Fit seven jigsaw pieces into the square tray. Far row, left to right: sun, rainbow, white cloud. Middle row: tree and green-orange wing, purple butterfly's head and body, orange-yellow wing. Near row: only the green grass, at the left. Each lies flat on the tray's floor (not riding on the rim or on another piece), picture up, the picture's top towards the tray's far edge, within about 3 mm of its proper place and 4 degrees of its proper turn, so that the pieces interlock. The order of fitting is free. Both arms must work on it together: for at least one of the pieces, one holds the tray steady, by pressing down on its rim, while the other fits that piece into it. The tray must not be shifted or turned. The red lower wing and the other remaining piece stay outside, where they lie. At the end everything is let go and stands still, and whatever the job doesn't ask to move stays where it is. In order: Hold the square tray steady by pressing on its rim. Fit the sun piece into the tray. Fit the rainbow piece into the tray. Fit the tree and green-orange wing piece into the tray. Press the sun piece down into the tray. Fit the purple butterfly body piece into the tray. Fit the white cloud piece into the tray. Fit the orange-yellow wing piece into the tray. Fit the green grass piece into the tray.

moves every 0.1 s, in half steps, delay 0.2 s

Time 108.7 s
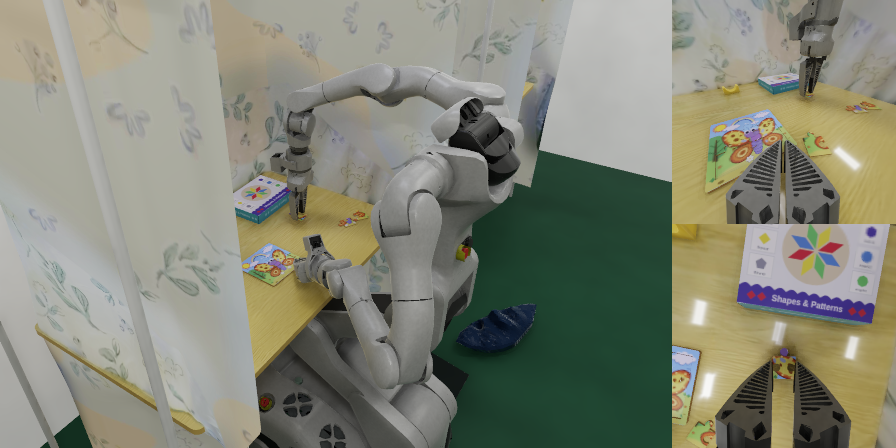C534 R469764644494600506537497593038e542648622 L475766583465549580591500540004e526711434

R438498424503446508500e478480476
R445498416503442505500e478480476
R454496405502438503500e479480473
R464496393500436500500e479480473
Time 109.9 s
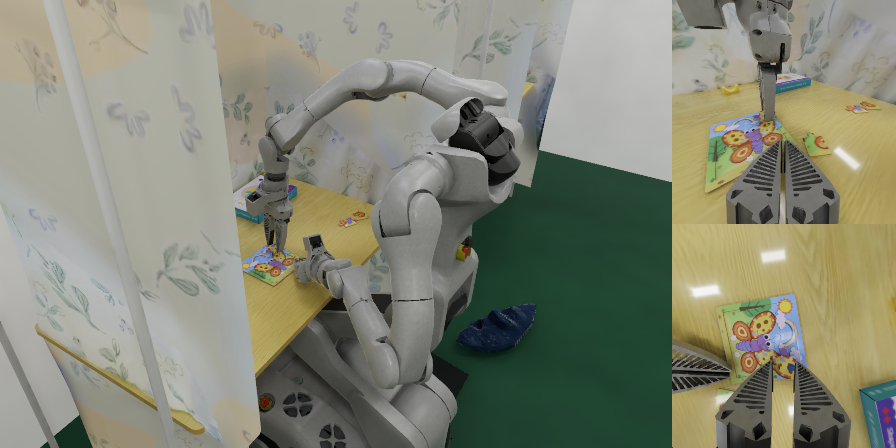C534 R456765598494600500429496570038e531638608 L475766583465549580591500540004e526711434

R514500478502484496500e497494492
R508500487499492498500e499496498
R501500492
hold
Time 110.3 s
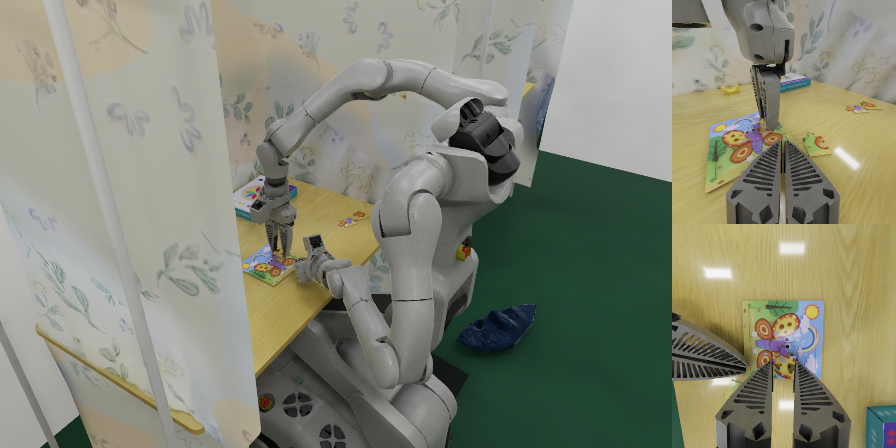C534 R460765593499600500419499559038e529637606 L475766583465549580591500540004e526711434

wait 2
R502504499
R501508502502496499500
R503512500
R500514497
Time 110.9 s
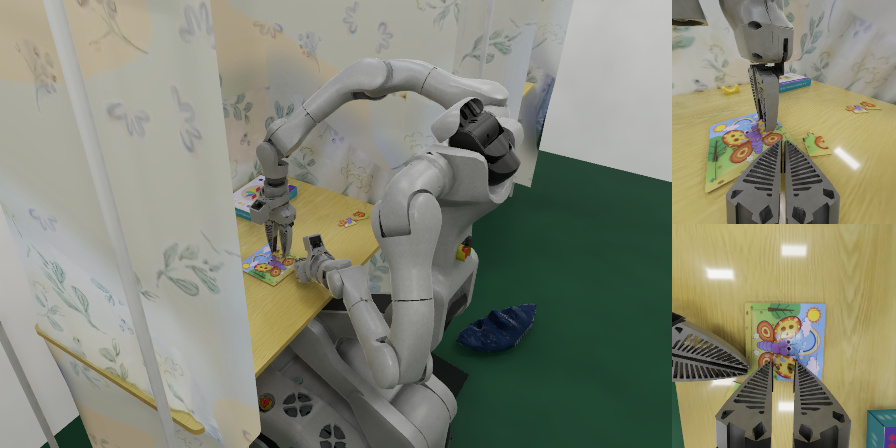C534 R460765592499600500418499557038e529637606 L475766583465549580591500540004e526711434

R500512497
R500506497
R502504499
hold
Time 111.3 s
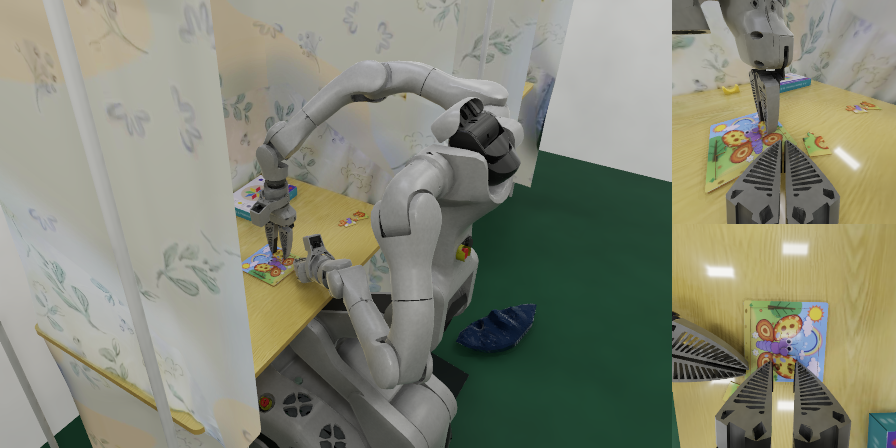C534 R460766592499600500418499557038e529638606 L475766583465549580591500540004e526711434

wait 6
R500500500500500500514
R500500500500500500512
R500500500500500500507
hold
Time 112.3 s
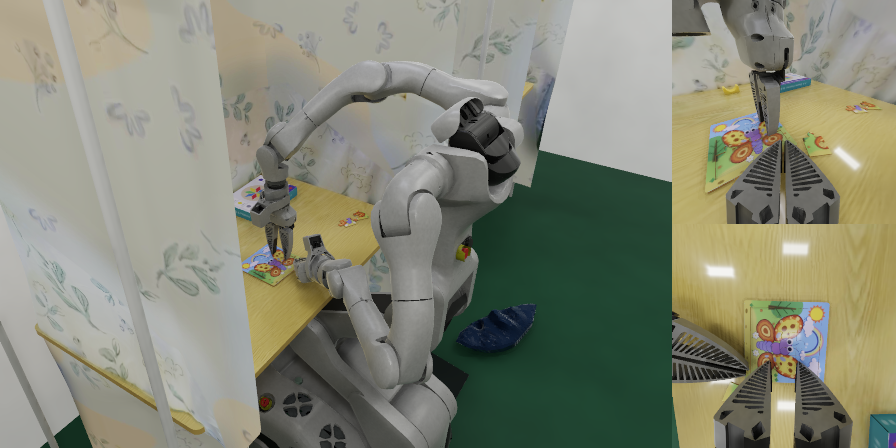C534 R460767592499600500418499557046e529638606 L475766583465549580591500540004e526711434

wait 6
R500496500 L500498500
R500492500 L500496503
R498490501500500500514 L500484503
R497488502500500500514 L500470503
R497490500498500501508 L511468477
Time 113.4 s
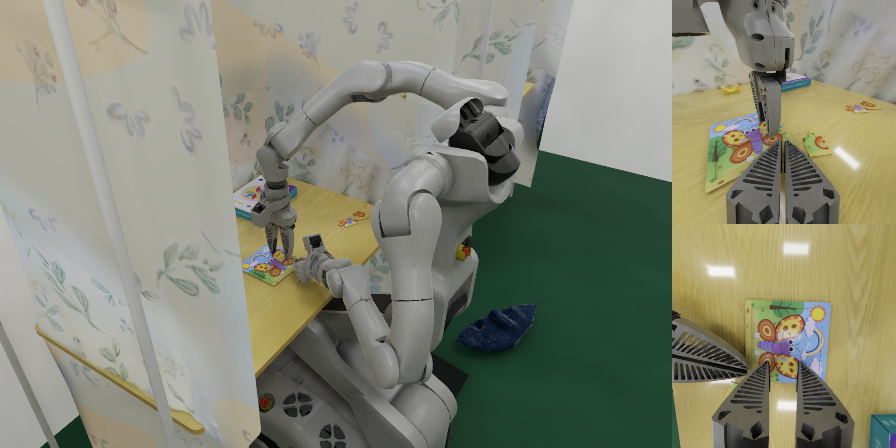C534 R460767592500600500417500556052e529638606 L475766583465549580591500540004e526711434

R496490501 L521470453
R496490501 L532482445
R494490499 L526488467
R496492498 L523488474
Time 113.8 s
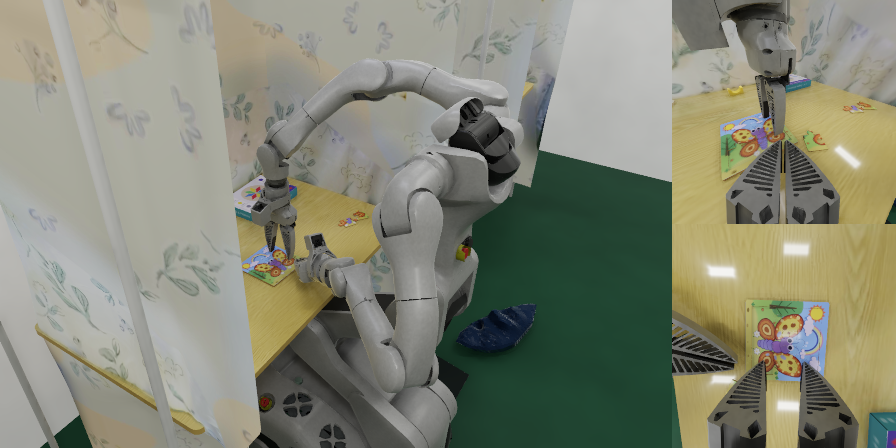C534 R460766592500600500417500556063e529637606 L476762577464550579591500541004e529708429

R498492497 L519484474
R498494497 L520486476
R496494498e502508506 L519488482
R498494497e502510506 L515486487
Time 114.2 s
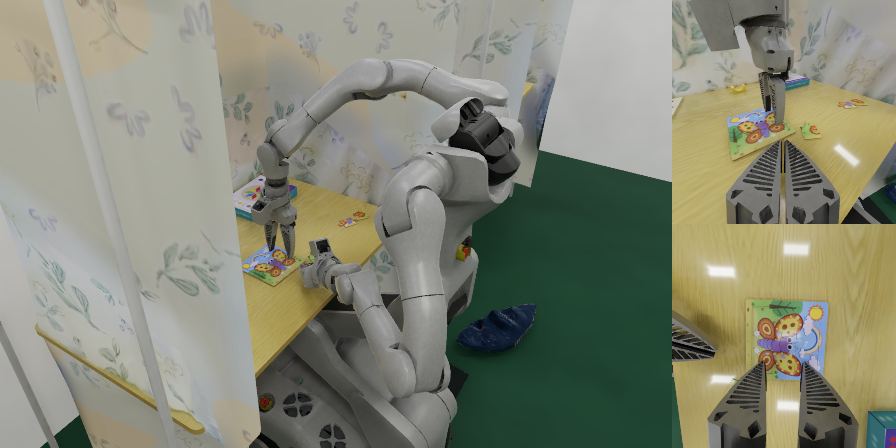C534 R460765592499600500417500556063e530636606 L480761570464550579591500541004e532703422

R507502503 L512486489
L510486493
L509488496
L508488497
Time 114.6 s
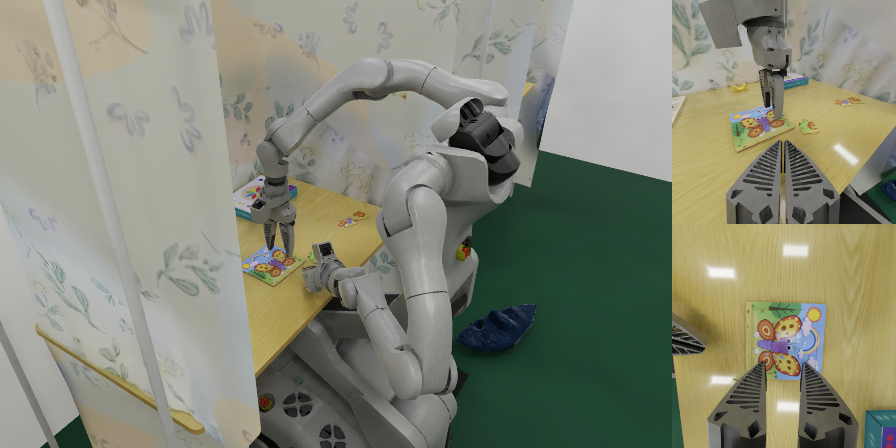C534 R460764592499600499417499556063e530637607 L482761566464550579591500541004e534699419

L508486497
L508486497
L506486498
L504488502
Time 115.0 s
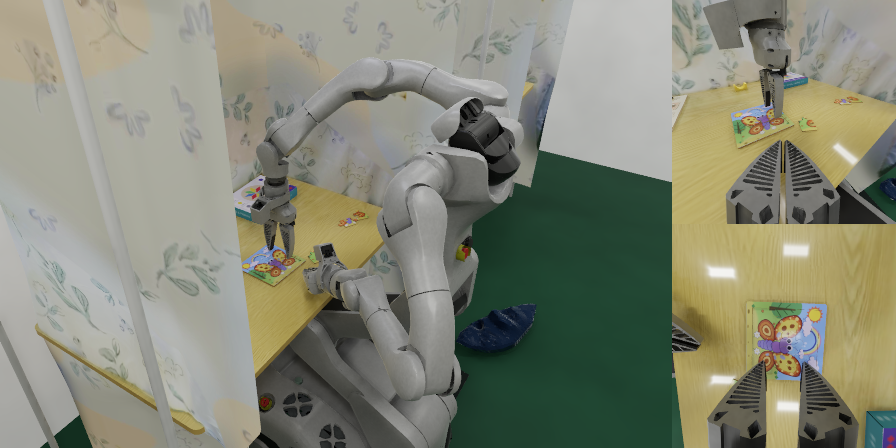C534 R460764592499600500417500556063e530637607 L483761564465550579591500541004e535698417

L502488506
L503488508
L503488508
L502488506
L502490506
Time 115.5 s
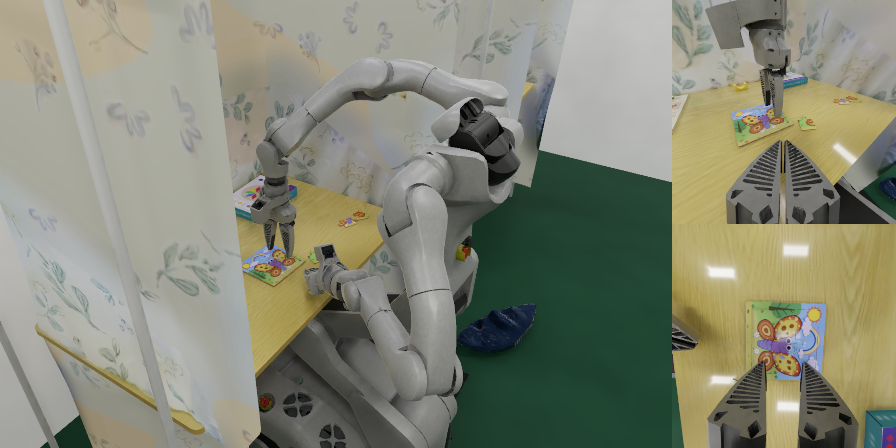C534 R460764592499600500417499556063e530637607 L483760564465550579591500541004e535697416

L500494503
hold
hold
hold
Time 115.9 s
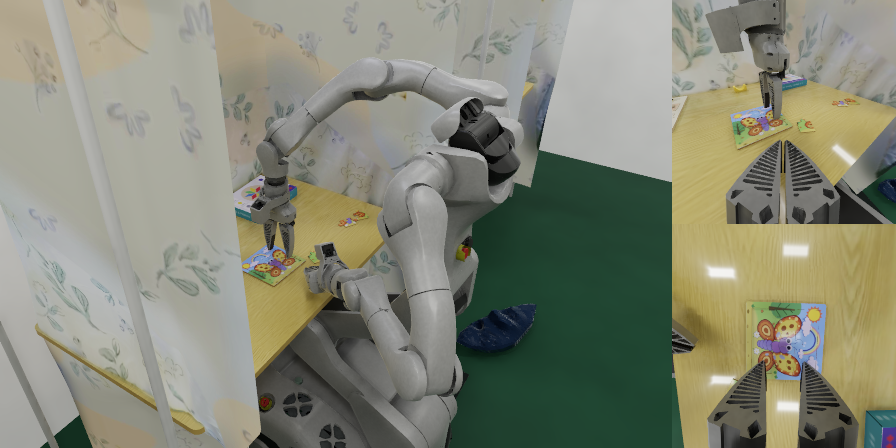C534 R460764592499600500417499556063e530637607 L484759564465549580591499541004e535697416

R503502498500502500500e501496502
R512504496500508503500e507488510
R528504498498516504500e515476521
R542500504496524505500e522464531
R558498513498530504500e528458536
R574496518502532499500e532458534
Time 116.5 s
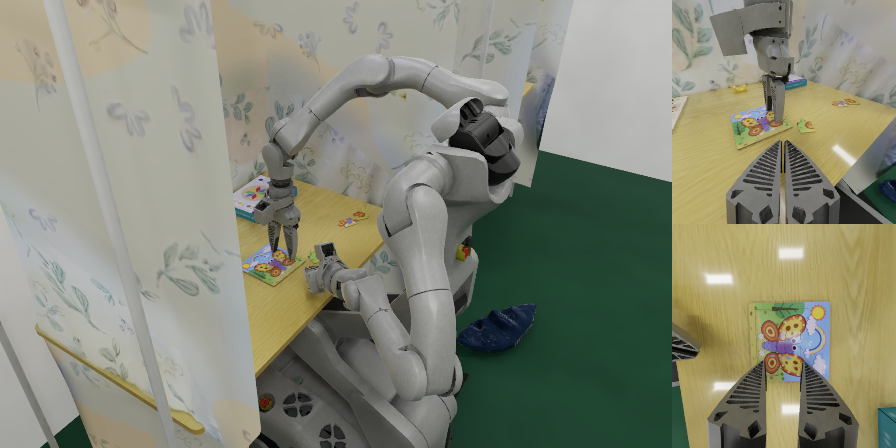C534 R464765590497600498422499563063e532635610 L483759564465549580591499541004e535697416

R586492520502532496500e532460531
R584490519504528495500e532462528
R572490518507522495500e526470523
R548492515505514497500e516480513
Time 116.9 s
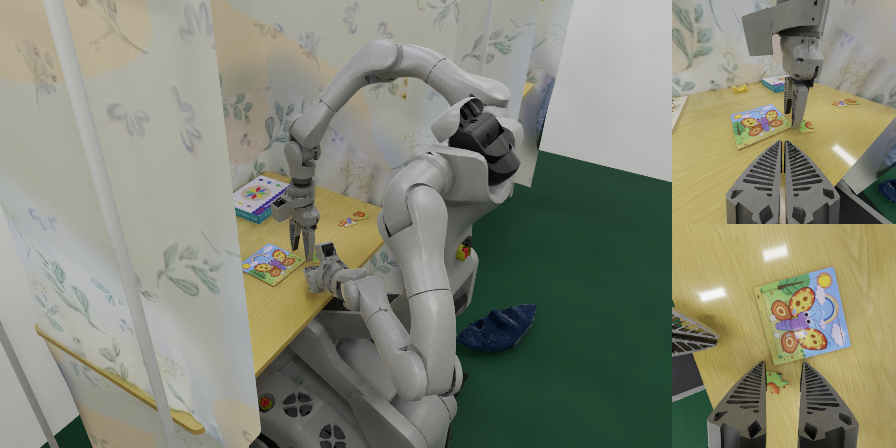C534 R479765592497600498439500579063e537627616 L483759564465549580591499541004e535697416

R523496511502506499500e509490506
R505498507
hold
hold
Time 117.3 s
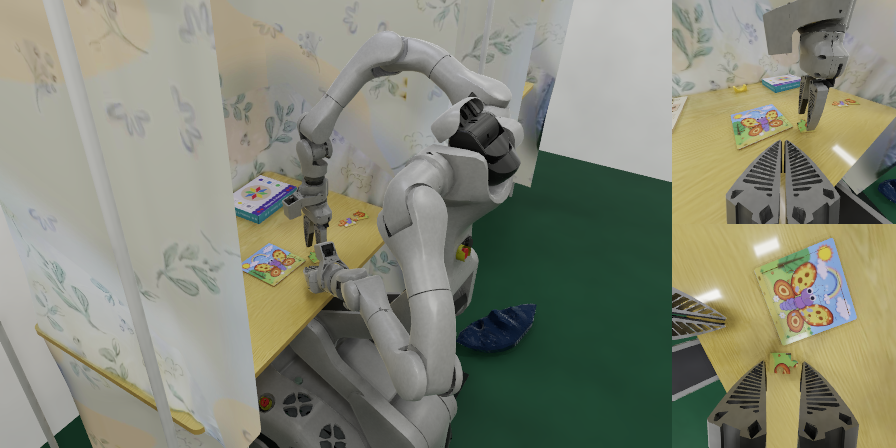C534 R487764594499600500445499584063e541624619 L483759564465549580591499541004e535697416

hold
R502508503e497506500
R502528503e494520499
R503536500e493526500
R503522500e494518499
R502508499
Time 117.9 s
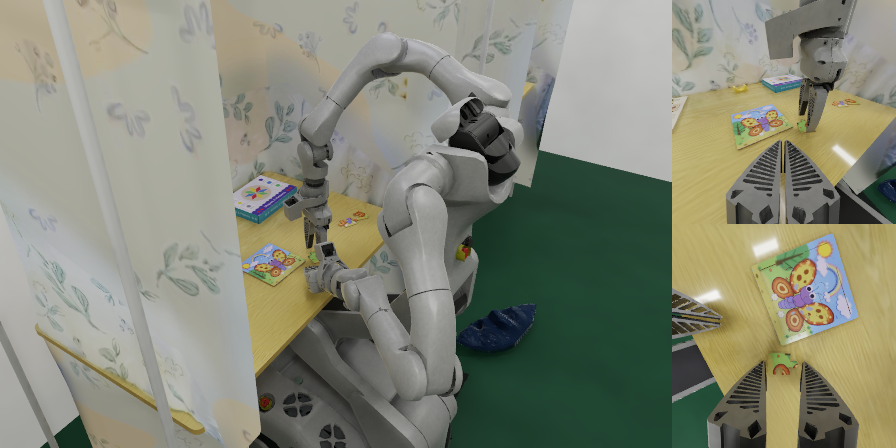C534 R487767594499600500446499584063e541625619 L483759564465549580591499541004e535697416

hold
hold
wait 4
R500502500500500500486
R500502500500500500486
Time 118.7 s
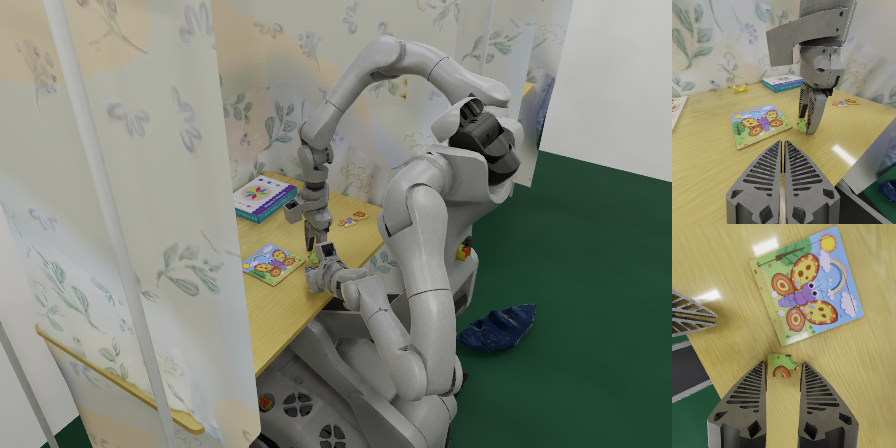C534 R487769594499600500446499584063e540627620 L483759564465549580591499541004e535697416

R498502504502500499491
R498496504
R500496503
hold
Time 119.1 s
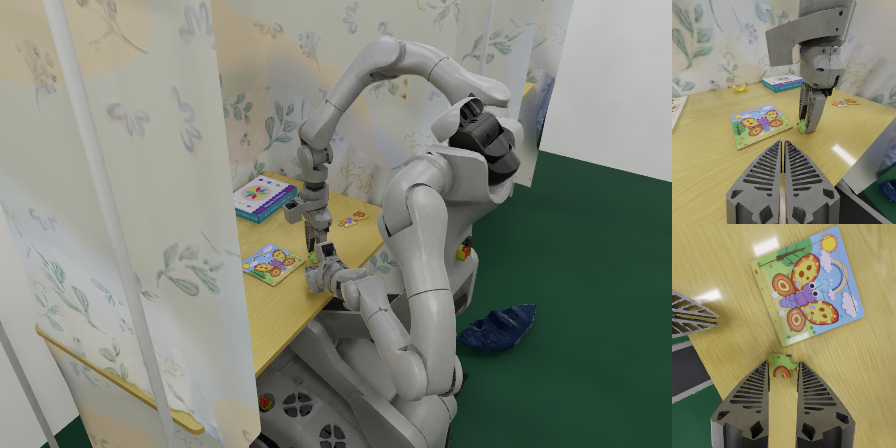C534 R487769594499600500446500584052e540627619 L483759564465549580591499541004e535697416

R500472503500500500507
R501450502
R497460500
R497482500
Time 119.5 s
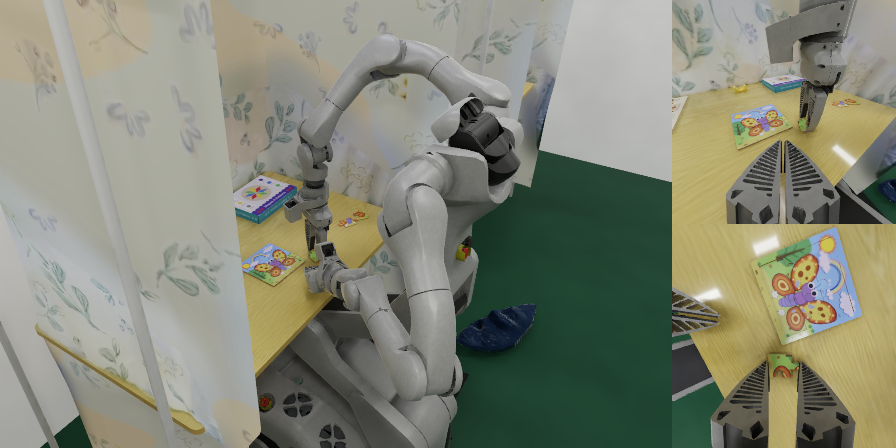C534 R487766594500600500446499584052e540626619 L483759564465549580591499541004e535697416

R500494497
R500494497
R500494497
R500496497
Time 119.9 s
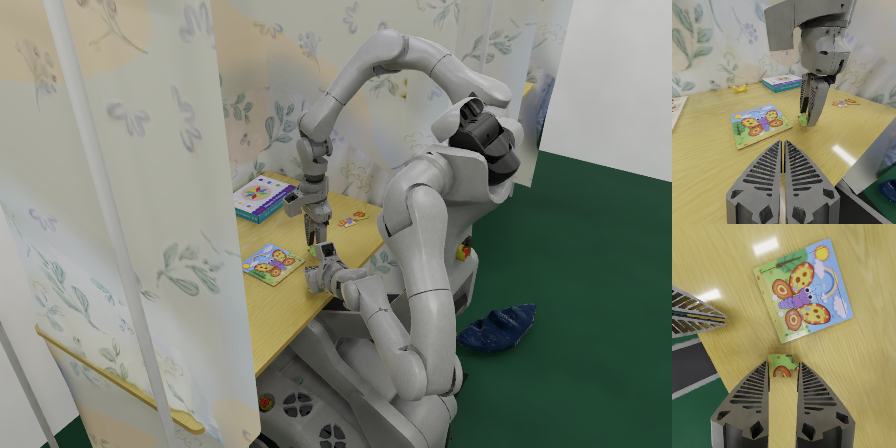C534 R487763595499600501446499584052e541623619 L483759564465549580591499541004e535697416

hold
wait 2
R498500497e499502498
R485504489500492500500e492510496
R468508479500484503500e482524488
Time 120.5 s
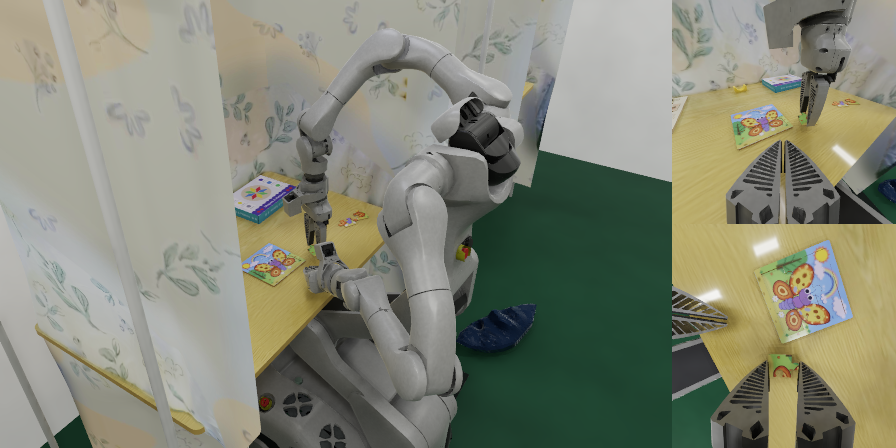C534 R487762594499600500446499584052e541623619 L483759564465549580591499541004e535697416

R456512470498478501500e474536481
R448514461498474501500e467548474
R442516456500472500500e465556468
R442518453502474499500e463564462
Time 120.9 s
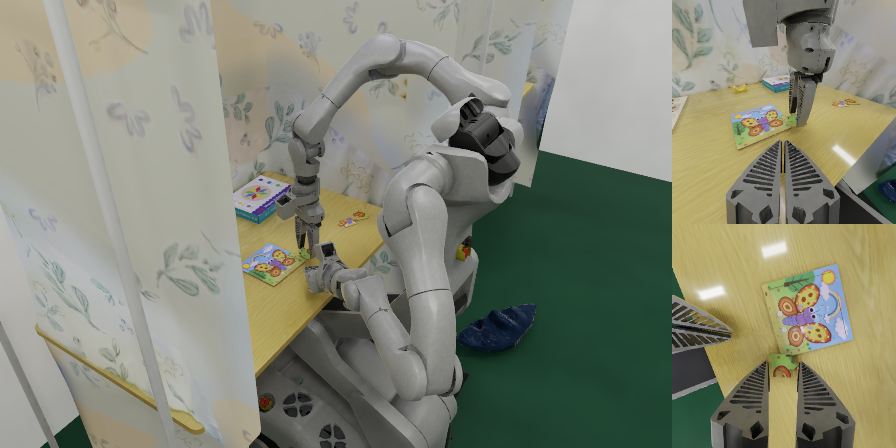C534 R479762589498600499436499577052e538627616 L483759564465549580591499541004e535697416

R444518452502476499500e465566458
R448516451500480497500e470566455
R452512453500484497500e475566454
R460512457502490499500e480564455
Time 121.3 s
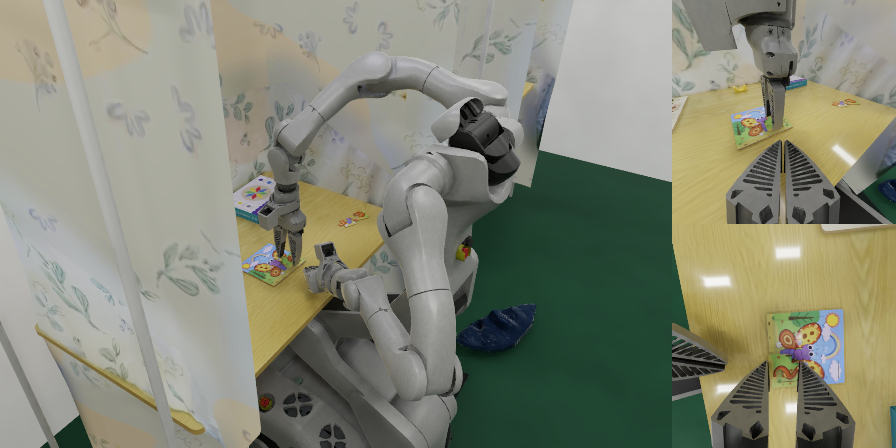C534 R466763580497600500423498563052e531639609 L483759564465549580591499541004e535697416

R469512463500494497500e484558457
R479512471e488550459
R484510474e493542466
R493510480e495532472
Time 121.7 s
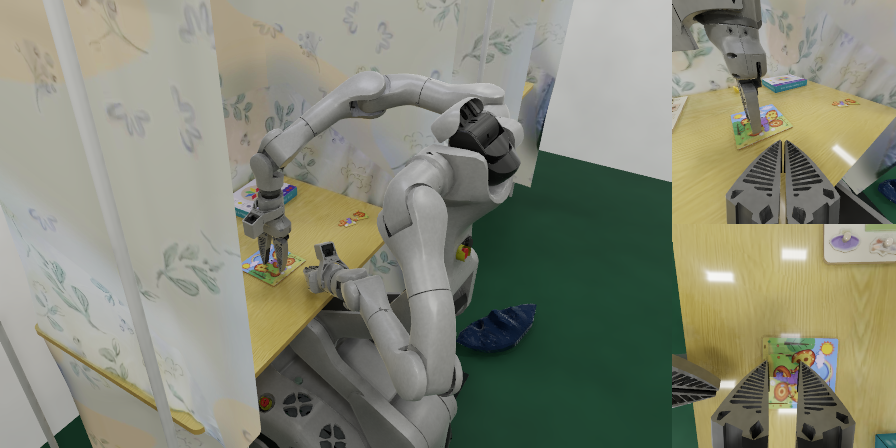C534 R456763573498600500418498557052e527650600 L483759564465549580591499541004e535697416

R499510488e496520481
R501508494e497512490
R499504498
hold
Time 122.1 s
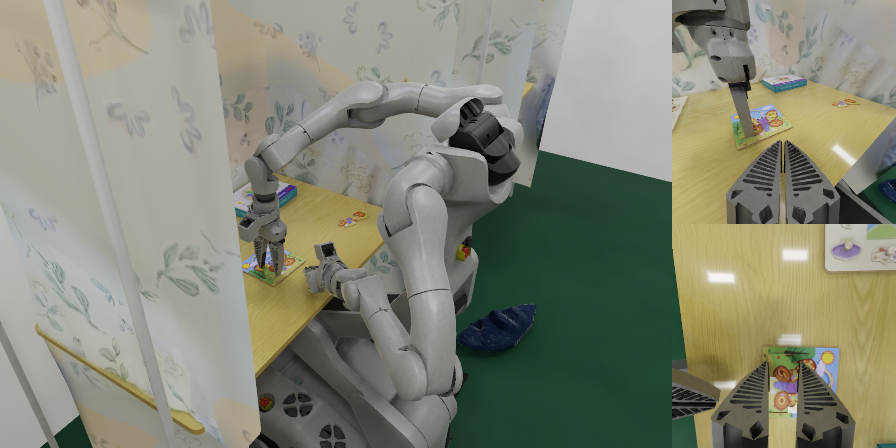C534 R455764570498600500418499558052e526655596 L483759564465549580591499541004e535697416

hold
hold
hold
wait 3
R503504500499502498500
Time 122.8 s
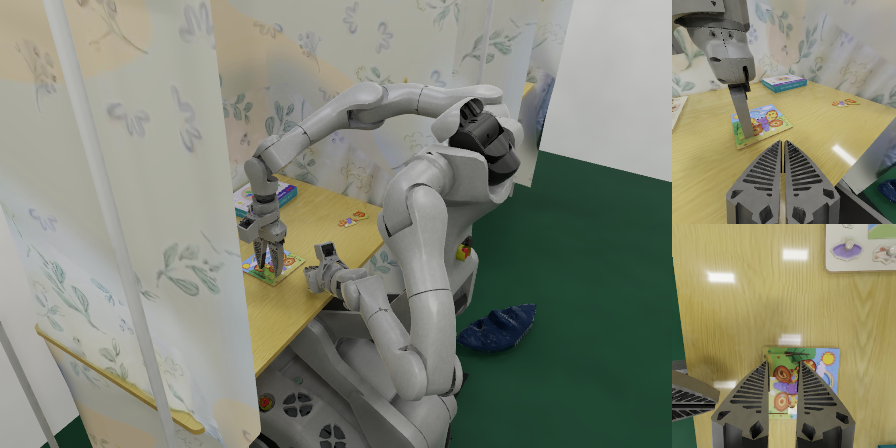C534 R455764570498600500418499557052e526655596 L483759564465549580591499541004e535697416

R503508500
R503512500
R503512500
R501510502
R500506503
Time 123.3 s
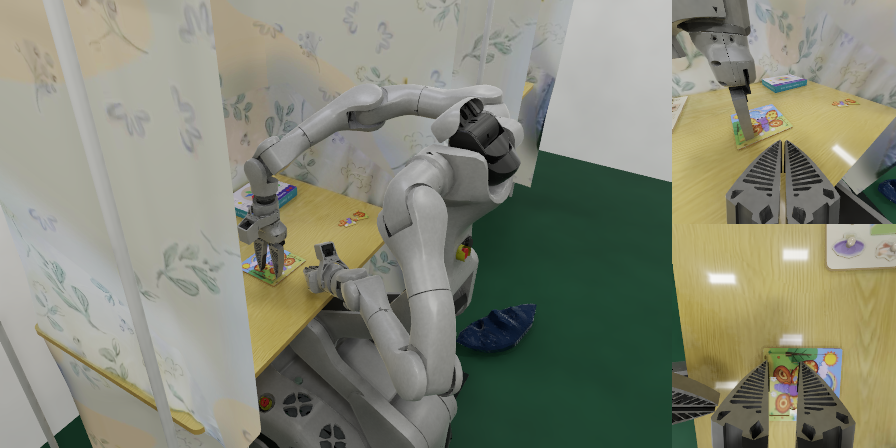C534 R455766570499600499419500558052e526656595 L483759564465549580591499541004e535697416

R500502503
R498502504
R498502504
hold
hold
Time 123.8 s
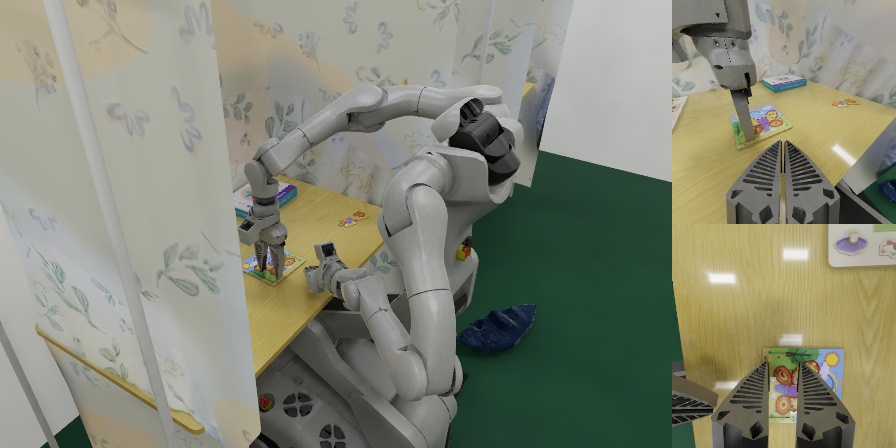C534 R455767570499600499419500558052e526657595 L483759564465549580591499541004e535697416

hold
R500500500501500502514
R500500500500500500513
R503500498499500498507
hold
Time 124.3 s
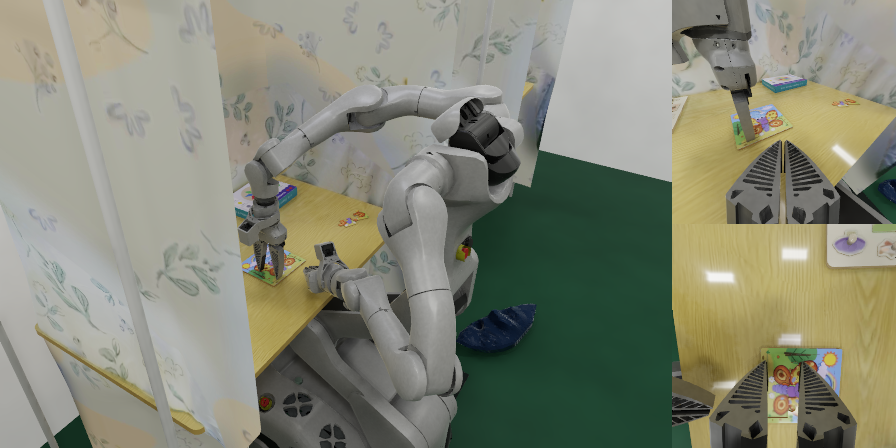C534 R455767570499600500419499558060e526657595 L483759564465549580591499541004e535697416

hold
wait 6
R500502500
R500502500500500500489
R502502499500500500489
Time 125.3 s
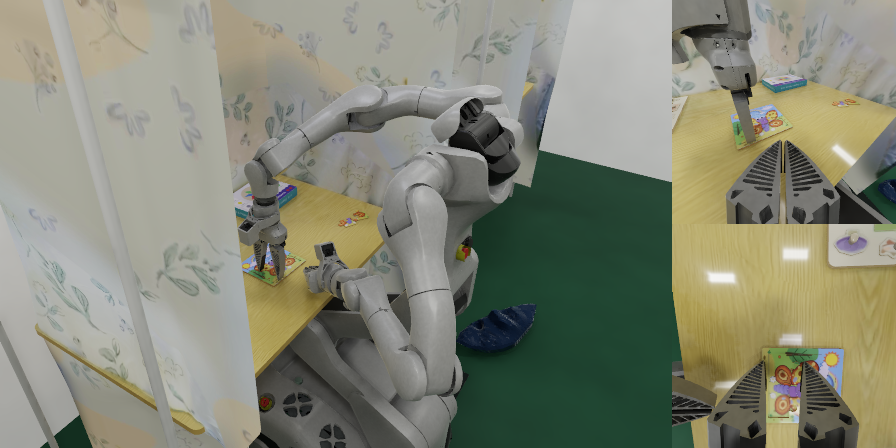C534 R455767570499600500419499558064e526657595 L483759564465549580591499541004e535697416

hold
hold
hold
hold
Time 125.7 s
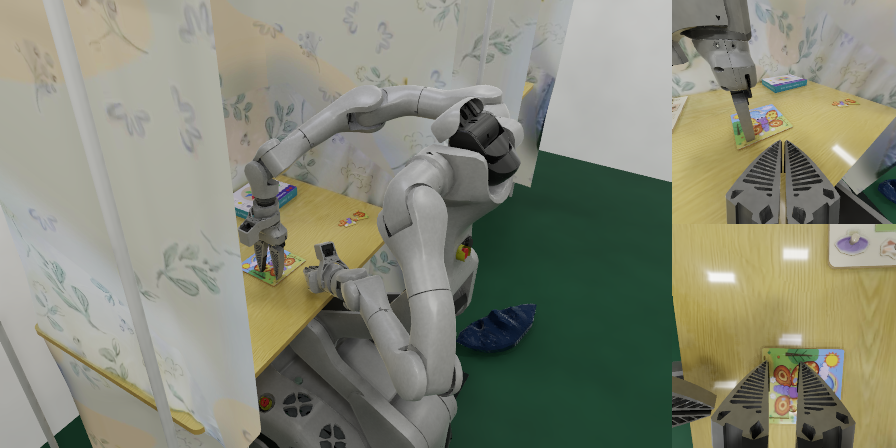C534 R455767570499600500418499558052e526657595 L483759564465549580591499541004e535697416

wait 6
R499492498
R499486498
R504470509
R508460519
R517466544
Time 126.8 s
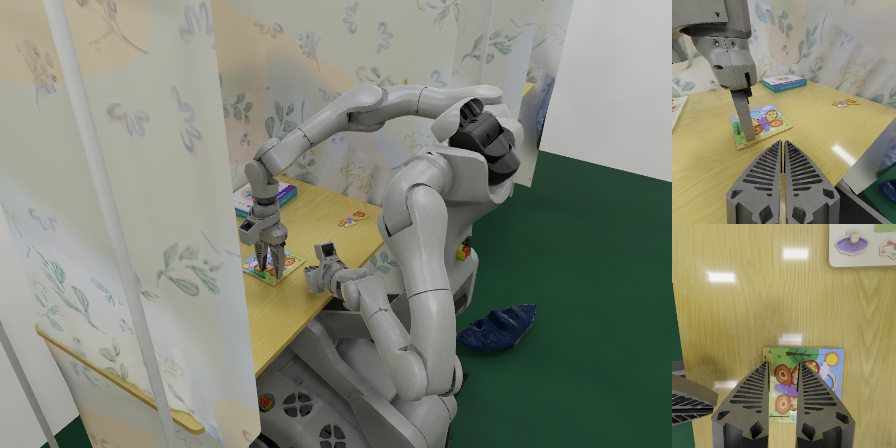C534 R456766570499600500418500558052e526656597 L483759564465549580591499541004e535697416

R524476561
R525480563
R525482563e525460553
R526484565e528460549
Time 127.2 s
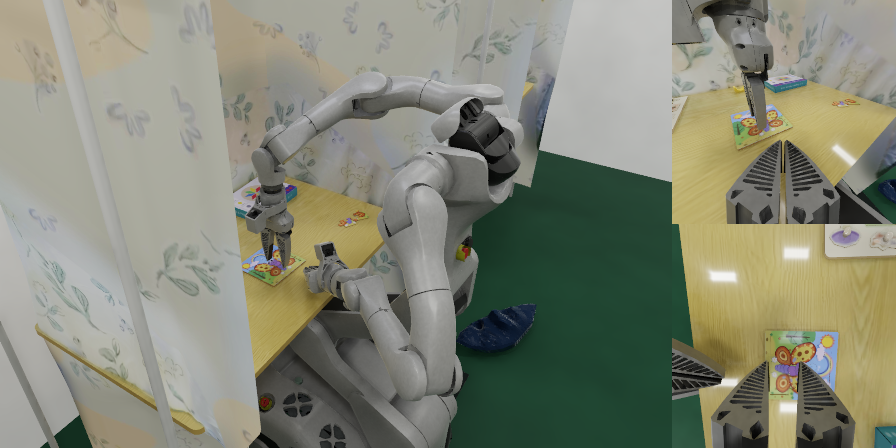C534 R460761578499600499418500558052e529651605 L483759564465549580591499541004e535697416

R517478559
R511486536
R509490530
R512492531
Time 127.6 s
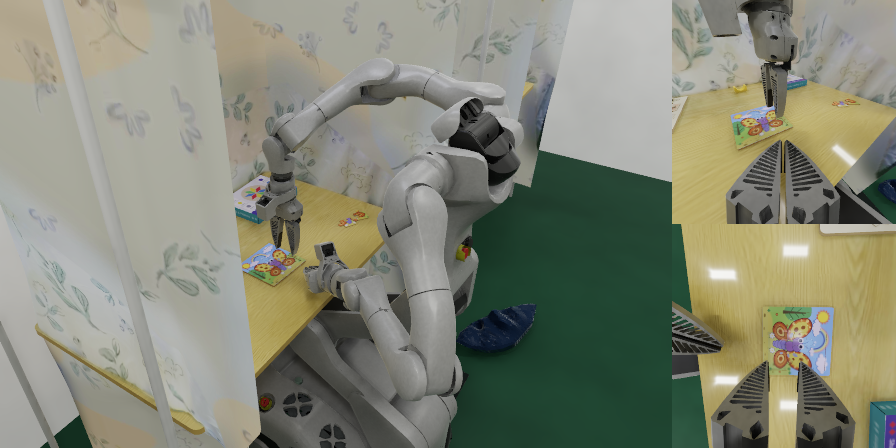C534 R466758588499600500419500558052e535645615 L483759564465549580591499541004e535697416

R510492532
R507492527
R505494521
R506494518
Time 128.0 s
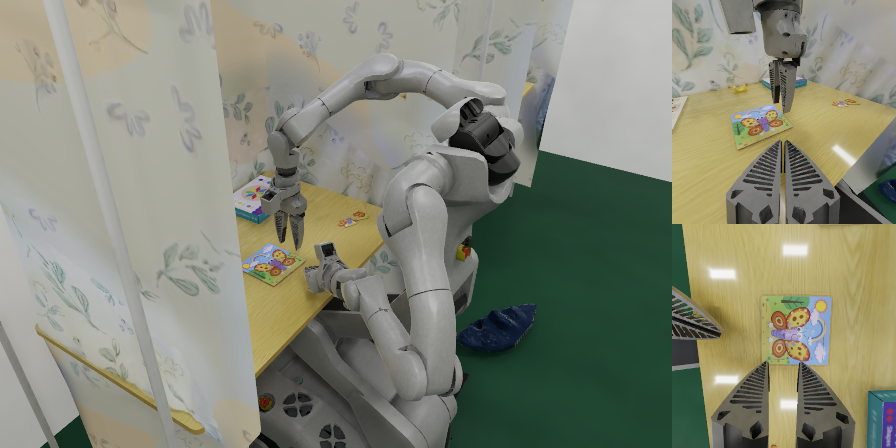C534 R468757593499600500419500558052e538643619 L483759564465549580591499541004e535697416

R503494515e505482507
R502496513e503482505
R498492511
R501494509
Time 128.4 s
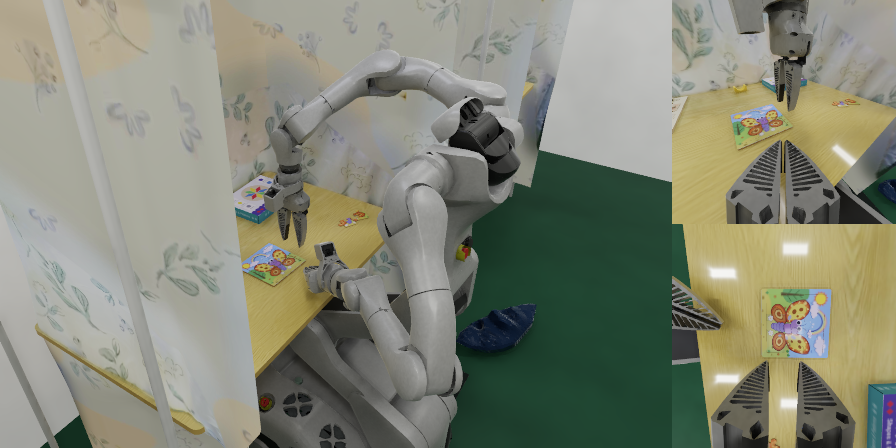C534 R470757596500600500419500558052e539641621 L483759564465549580591499541004e535697416

R503496510
R501498509
R499498506
R498498504
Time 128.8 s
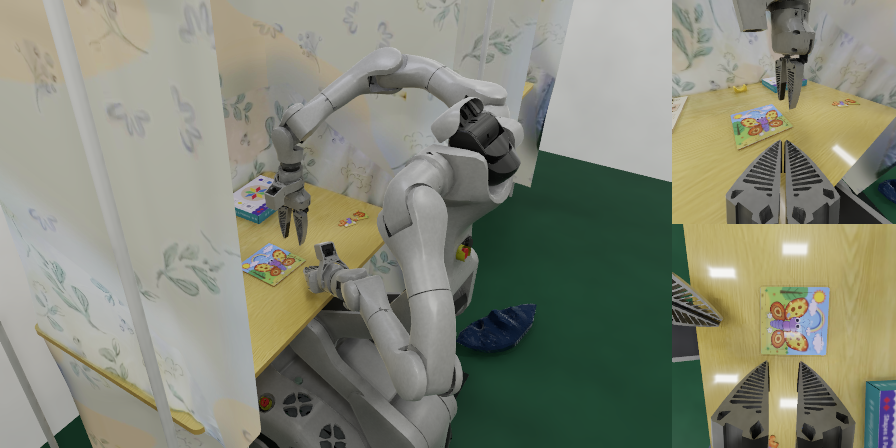C534 R470756598499600500419500558052e540640621 L483759564465549580591499541004e535697416

R498498504
R498498504
hold
hold
hold
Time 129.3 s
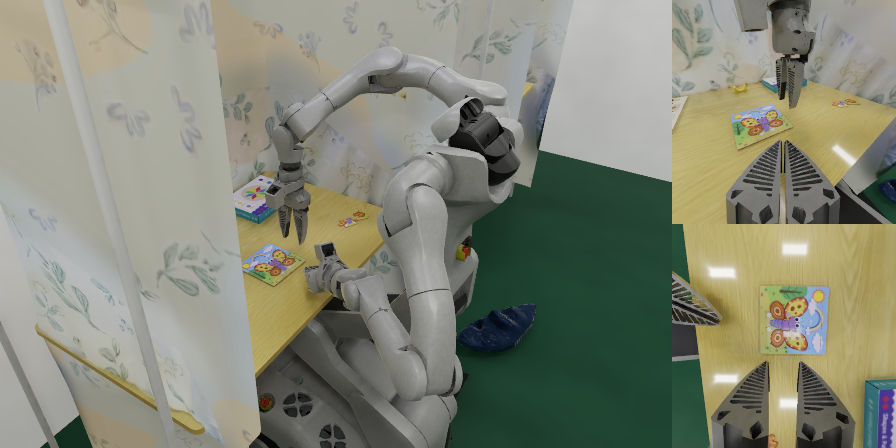C534 R470756598499600500419499558052e540640622 L483759564465549580591499541004e535697416

L500500500500500500540
L500500500500500500540
L500500500500500500539
L500500500500500500521
L500500500500500500510
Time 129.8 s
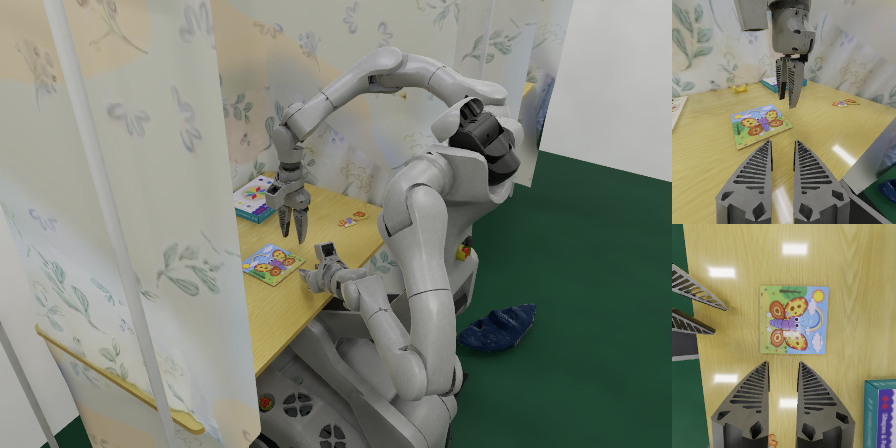C534 R470756598499600500418499558052e540640622 L483759564465549580591499541045e535697416

hold
hold
hold
hold
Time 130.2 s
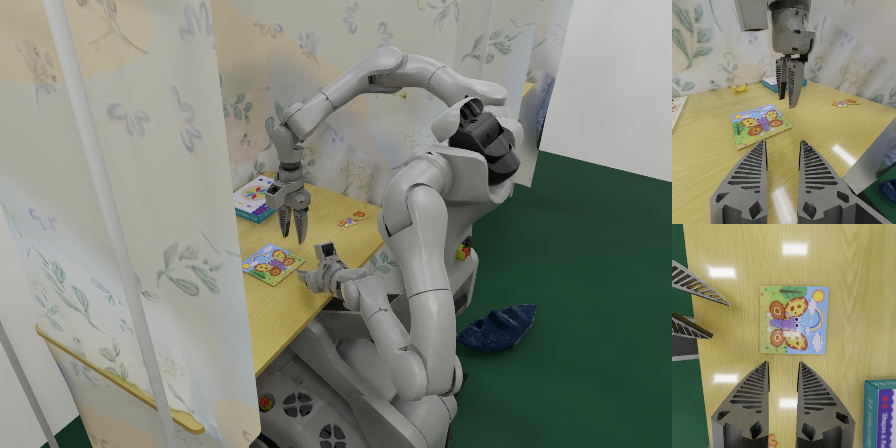C534 R470756598499600500418499558052e540640622 L483759564465549580591499541059e535697416

hold
hold
hold
hold
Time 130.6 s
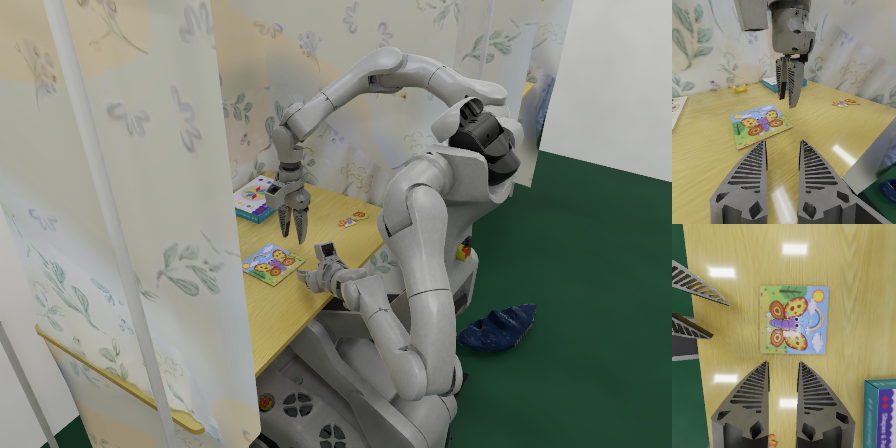C534 R470756598499600500418499558052e540640622 L483759564465549580591499541059e535697416

hold
hold
hold
hold
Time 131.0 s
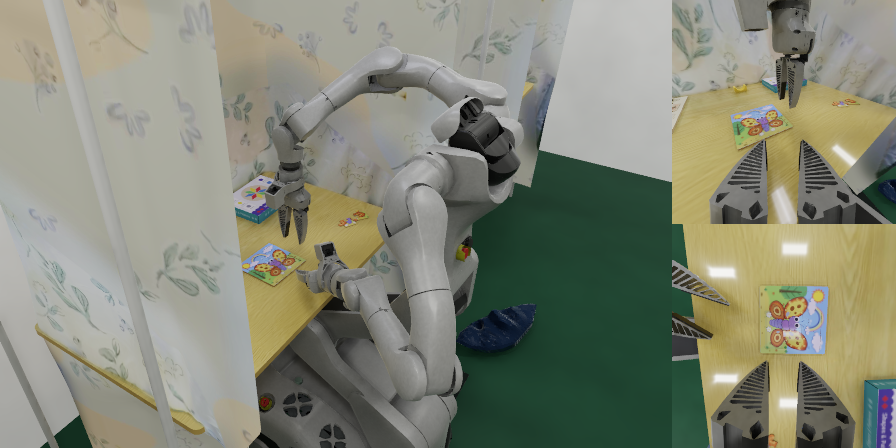C534 R470756598499600500418499558052e540640622 L483759564465549580591499541059e535697416

hold
hold
hold
hold
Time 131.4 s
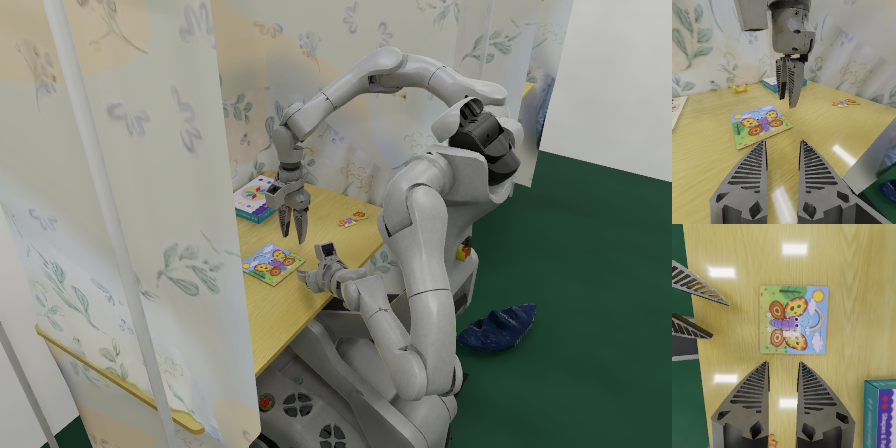C534 R470756598499600500418499558052e540640622 L483759564465549580591499541059e535697416

done
